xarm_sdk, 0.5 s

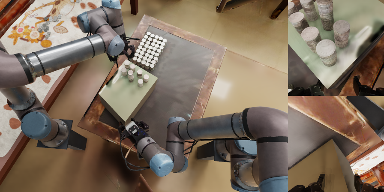R 53 73 113, 62 54 -57, -41 84 34, 58. L 355 121 123, -43 -14 -89, -27 96 -2, 58. Camera -155 -18 1036, 35 2 -94, 8 -100 1
right.set_servo_cartesian([52.8, 73.0, 112.8, 149.1, 48.0, -178.0])
right.set_gripper_position(559)
left.set_servo_cartesian([354.9, 120.8, 123.4, -178.4, -27.2, -165.1])
left.set_gripper_position(563)

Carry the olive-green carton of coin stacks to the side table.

right.set_servo_cartesian([53.8, 67.1, 114.2, 148.2, 48.3, -179.2])
right.set_gripper_position(207)
left.set_servo_cartesian([350.0, 114.2, 118.7, -178.6, -27.8, -165.2])
left.set_gripper_position(207)
